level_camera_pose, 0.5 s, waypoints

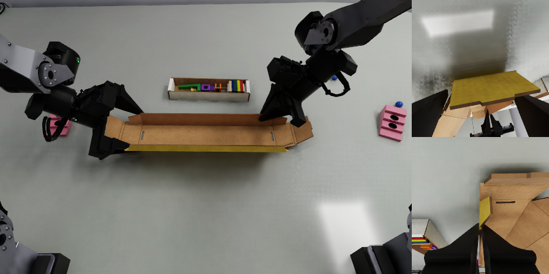R 128 439 408, -55 84 -2, 0 -3 -100, 2. L -150 445 373, 70 70 15, -2 -19 98, 88. Camera 471, 0 78 62, 100 0 0
R532610352445584498500497400002 L462611343570570515498481598088

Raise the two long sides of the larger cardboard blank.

R532610351445584496501496400000 L463615342570571502498500600073
